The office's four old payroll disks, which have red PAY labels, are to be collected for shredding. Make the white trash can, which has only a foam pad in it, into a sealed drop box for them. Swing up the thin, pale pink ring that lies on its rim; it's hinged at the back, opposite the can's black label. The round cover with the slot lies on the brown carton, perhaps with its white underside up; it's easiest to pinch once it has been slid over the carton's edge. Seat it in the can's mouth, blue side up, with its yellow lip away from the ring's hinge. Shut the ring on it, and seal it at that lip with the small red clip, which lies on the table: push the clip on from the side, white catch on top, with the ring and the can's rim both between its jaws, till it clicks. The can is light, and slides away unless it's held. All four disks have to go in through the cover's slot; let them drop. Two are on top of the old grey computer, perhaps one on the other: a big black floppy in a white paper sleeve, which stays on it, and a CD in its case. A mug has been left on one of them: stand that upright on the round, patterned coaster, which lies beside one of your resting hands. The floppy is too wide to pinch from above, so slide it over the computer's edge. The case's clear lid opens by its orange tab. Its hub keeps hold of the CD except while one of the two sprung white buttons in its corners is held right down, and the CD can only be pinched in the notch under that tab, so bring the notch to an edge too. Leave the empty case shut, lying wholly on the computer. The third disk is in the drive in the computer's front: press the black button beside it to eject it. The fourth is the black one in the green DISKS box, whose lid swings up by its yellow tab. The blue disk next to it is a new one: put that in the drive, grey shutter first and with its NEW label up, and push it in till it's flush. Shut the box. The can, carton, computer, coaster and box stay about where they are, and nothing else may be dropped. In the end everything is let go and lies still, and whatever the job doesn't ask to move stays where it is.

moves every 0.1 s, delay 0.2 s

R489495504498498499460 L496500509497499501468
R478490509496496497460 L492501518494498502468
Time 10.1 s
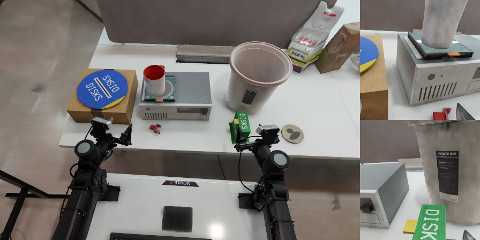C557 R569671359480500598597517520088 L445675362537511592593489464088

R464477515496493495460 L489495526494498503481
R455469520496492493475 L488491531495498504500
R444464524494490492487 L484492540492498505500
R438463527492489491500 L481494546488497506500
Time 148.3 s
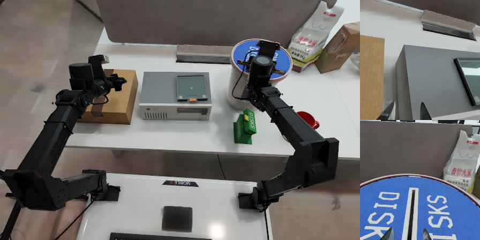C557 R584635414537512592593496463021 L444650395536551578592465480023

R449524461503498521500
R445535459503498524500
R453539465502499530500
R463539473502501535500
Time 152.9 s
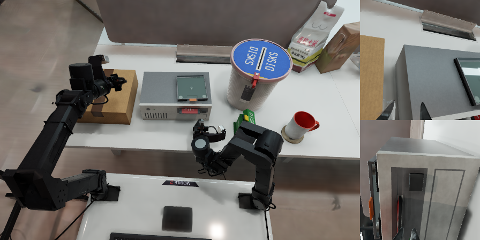C557 R527695377505515599504599485004 L444650395536551578592465480023

R494500503504506500500
hold
hold
hold
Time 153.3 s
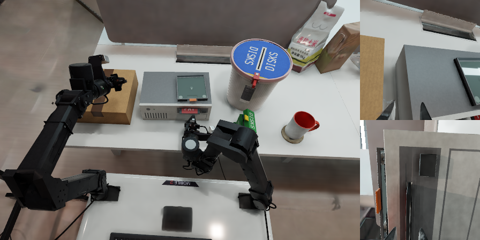C557 R521693381516503599500600497015 L444650395536551578592465480023

hold
hold
hold
hold
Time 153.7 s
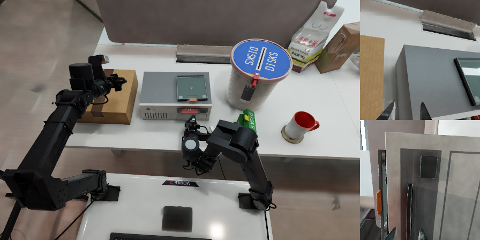C557 R521693381517503599501600497015 L444650395536551578592465480023

hold
R500500508
R499499516
R499500520
R499501520
R498501512500498499484
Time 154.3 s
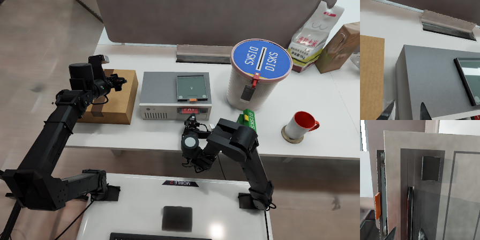C557 R521693384517503598500600497015 L444650395536551578592465480023

R499500505500499499484
R499500501500499499495
hold
hold
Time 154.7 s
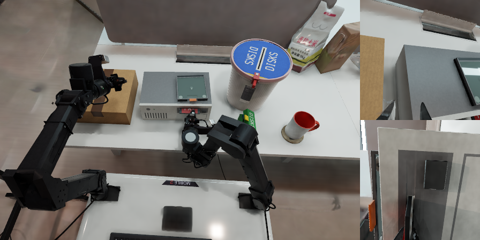C557 R521693388517503599501600497003 L444650395536551578592465480023

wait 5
R500501489501500500498
R500501478502500500498
R501501467
R502501463
R503501462
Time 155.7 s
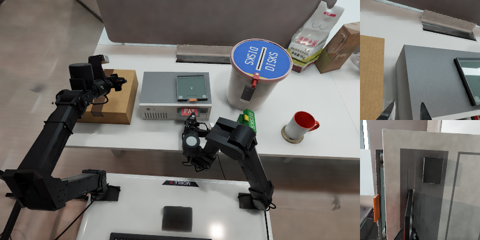C557 R521693383516501599501600499003 L444650395536551578592465480023

R503500462499502499498
R504494470496502499497
R506488477495502499498
R515473488496503497498
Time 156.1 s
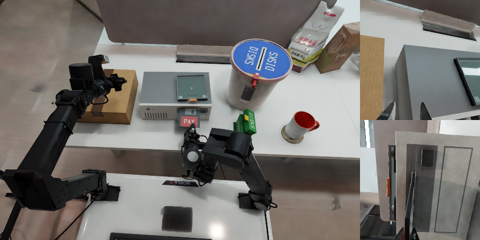C557 R520693369515501599502600498003 L444650395536551578592465480023

R524466493497504492498
R530455495498504488498
R535449496497504485498
R541443500497505482498
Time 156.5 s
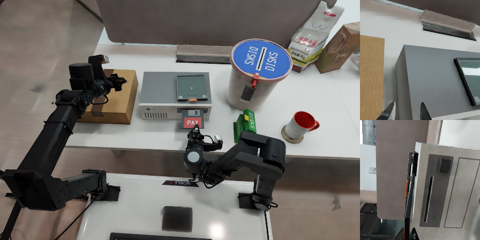C557 R525682364515506599509599493003 L444650395536551578592465480023

R544442504496505479498
R545442514494503475498
R546444521492502471498
R547449531490502468498
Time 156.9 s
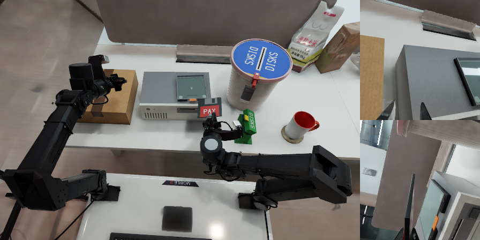C557 R541659365520506598528595489003 L444650395536551578592465480023

R547452537490501468498
R546452540490500468498
R545450540491500469498
R545449541491500469498
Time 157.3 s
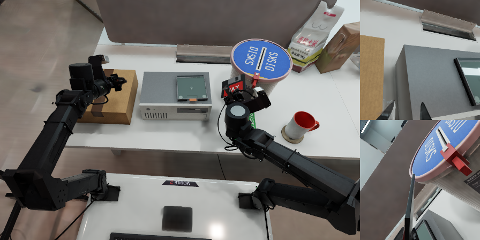C557 R560639377526510596559577476003 L444650395536551578592465480023

R545450541491501469498
R541457547491501468498
R538464552490500467498
R526486555490500469498
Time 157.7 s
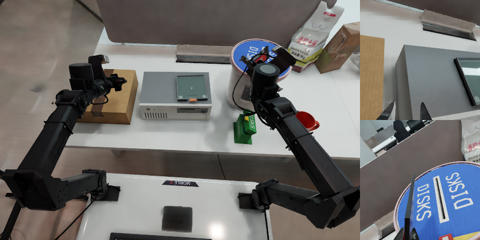C557 R578620394531513594582545466003 L444650395536551578592465480023

R515502555491500472498
R507511543494500479498
R505509530498501485498
R505503513503502492498
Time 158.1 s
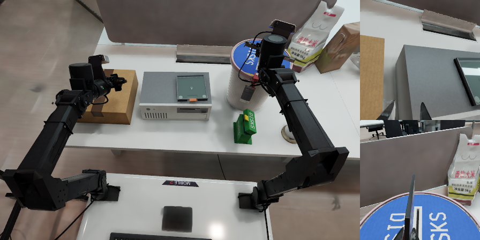C557 R586621416535518592593507464003 L444650395536551578592465480023

R505504504506502497498
R505498499506503500498
R505491498505503500498
R505491498503503500498
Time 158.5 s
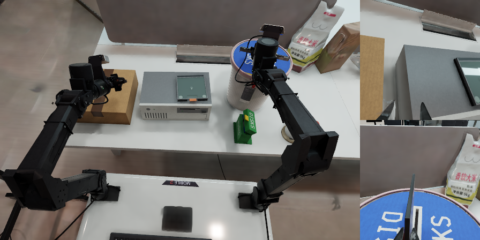C557 R586628422535517592594497465003 L444650395536551578592465480023

R505491498503503500498
R505491498503503500498
R505491497503503500498
R503491498503502500498
R502492499503501500498
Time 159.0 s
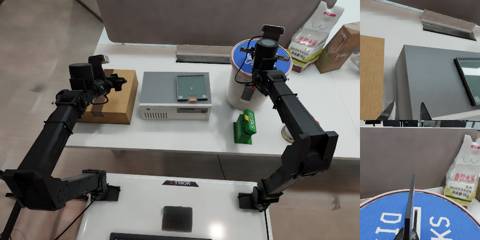C557 R586628422536516592593497464003 L444650395536551578592465480023

R501493499
R501495499
R501497500
R500499500
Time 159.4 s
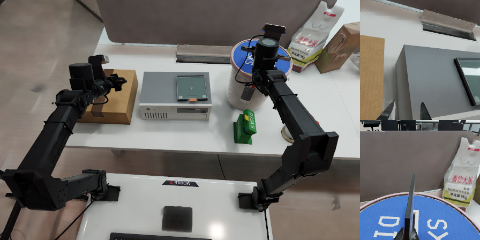C557 R587626421537514592593497463003 L444650395536551578592465480023

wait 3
R500503500
R501506500
R501506500
R500507500
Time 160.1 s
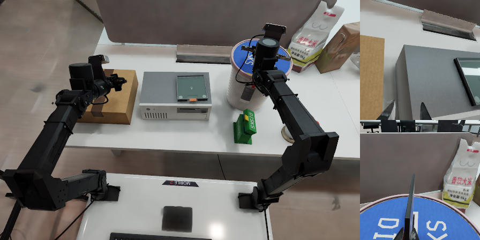C557 R587626421538513592593498462003 L444650395536551578592465480023

R500508500
R499509500
R499509500
R500508500
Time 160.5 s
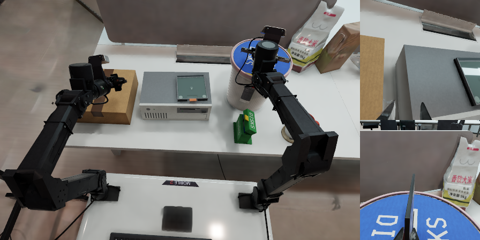C557 R588628421538513592593498462003 L444650395536551578592465480023

R499508500
R499508500
R500509500
R500508500
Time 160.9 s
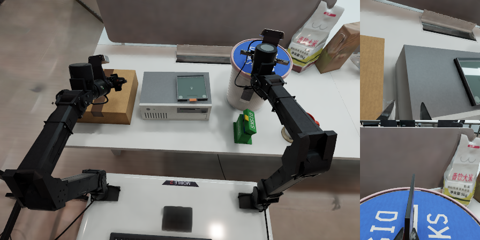C557 R587631421538513592593498462003 L444650395536551578592465480023

R499508500
R499509500
R499509500
R499506500
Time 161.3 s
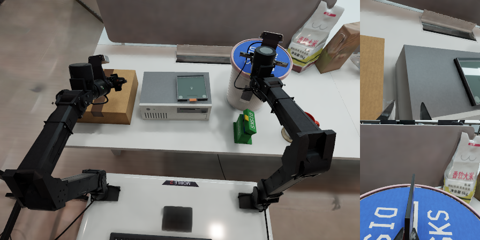C557 R588633421538513592593498462003 L444650395536551578592465480023

R499503500
R499503500
R499503500
R499503500
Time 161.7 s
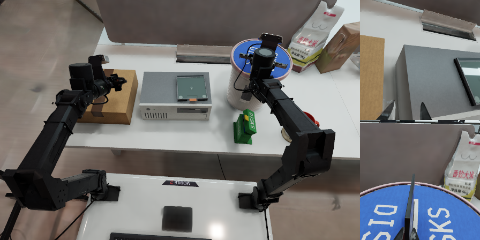C557 R588634421538513592593498462003 L444650395536551578592465480023

R499502500
R500502501
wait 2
R499501500500499500520
R500501500500500500520
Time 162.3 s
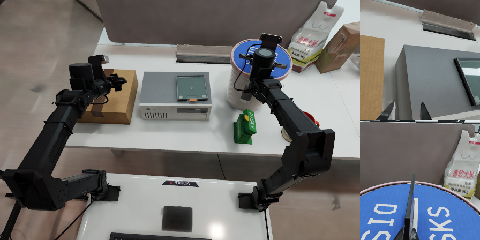C557 R587634421538513592593498462003 L444650395536551578592465480023

R500500500500500500514
hold
hold
hold
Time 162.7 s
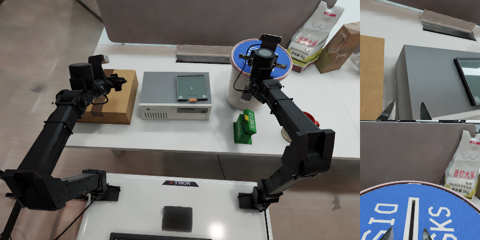C557 R587635421537513592593498463021 L444650395536551578592465480023

hold
R498491493
R495483486
R491487468494498494500
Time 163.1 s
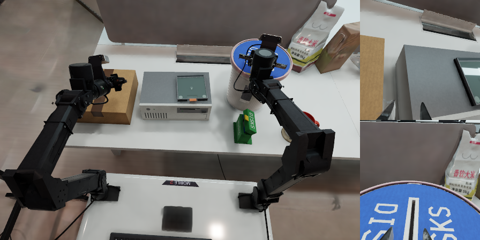C557 R587635421537514592593498463021 L444650395536551578592465480023

R486498454489496489500
R483516440482494481500
R482527433477493477500
R482531430475492474500
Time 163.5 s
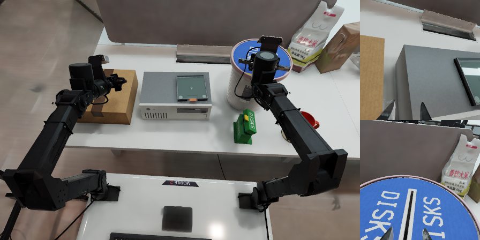C557 R582630407535517592594487467021 L444650395536551578592465480023

R484532429475492473500
R487545438476493473500
R490555447478493474500
R494568464483494478500
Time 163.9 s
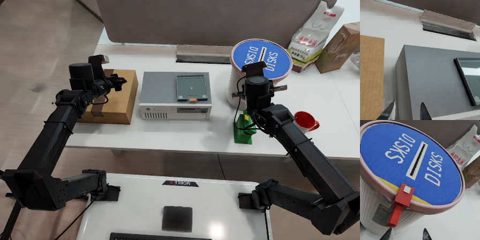C557 R572640382531533589587453487021 L444650395536551578592465480023

R499573477488495481500
R500565489493496485500
R500552496496496489500
R500535499498498493500
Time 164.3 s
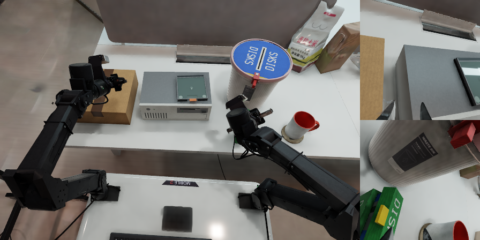C557 R569667368533544584571430509021 L444650395536551578592465480023

R500526500499499495500
R500512500500500497500
R501504500
hold
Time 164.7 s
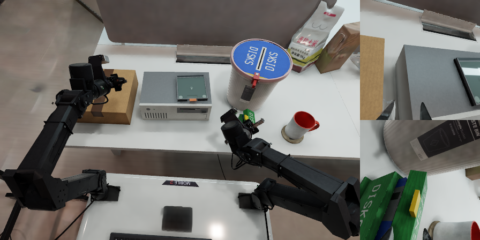C557 R568681368533545583565425514021 L444650395536551578592465480023

hold
R502501499
R502501499
hold
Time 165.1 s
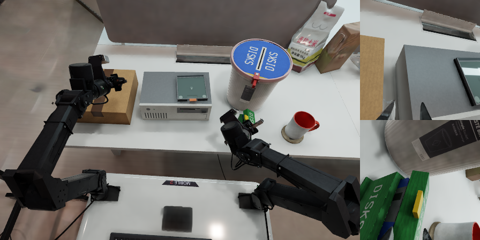C557 R568682368533544583565425514021 L444650395536551578592465480023

hold
hold
hold
R504503507
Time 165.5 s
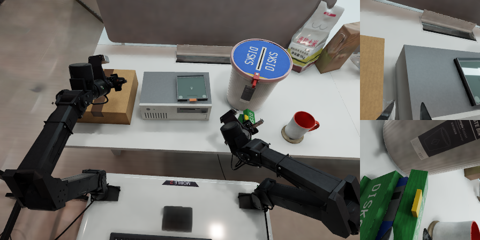C557 R569682368534544583564424514021 L444650395536551578592465480023

R509505515
R509505520501499502496
R508504521501498503500
R509499514505501515500
R511494506509503526500
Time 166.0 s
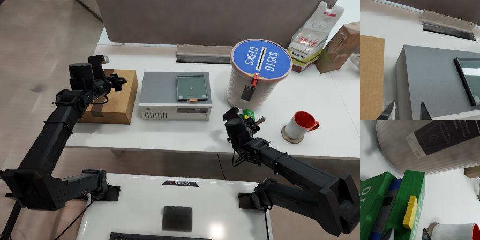C557 R573684372536544582564424513020 L444650395536551578592465480023

R515495501510507533500
R516497500509507536500
R515501500506505538500
R513503500504502539500
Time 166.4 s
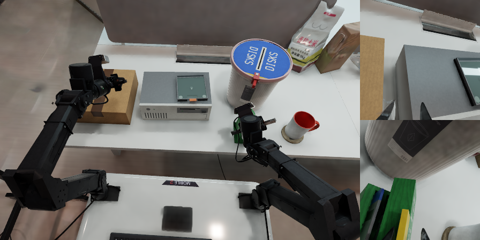C557 R579682374528545585585447499018 L444650395536551578592465480023

R511506500503499539500
R509507499503497539500
R506508500503496539500
R504508500503495539500
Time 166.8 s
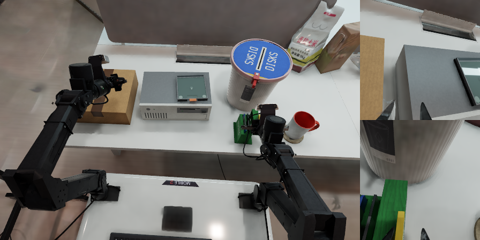C557 R588684374512548587599493490018 L444650395536551578592465480023

R501506501504495533500
R499503501504495527500
R497498501504496515500
R495496501503497507500
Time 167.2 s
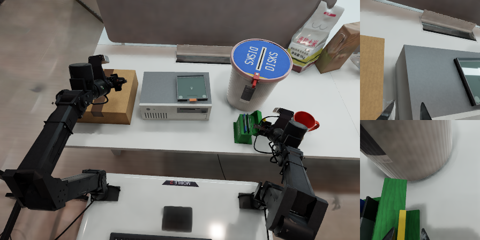C557 R593689373491547588592537489018 L444650395536551578592465480023

R495495501502497502500
R496496501502497501500
R497496501502497501500
R497496501
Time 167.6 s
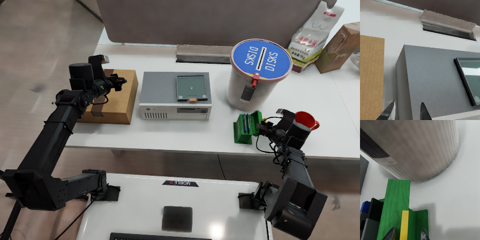C557 R592689373486544589588546491018 L444650395536551578592465480023

R498497501
R499498501
hold
hold
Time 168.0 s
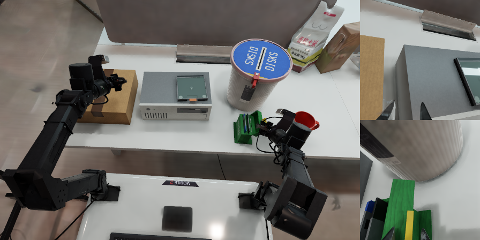C557 R591689373484543589588547493018 L444650395536551578592465480023

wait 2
R501491493
R502482486
R492476485495500495500
R481476487491499492500
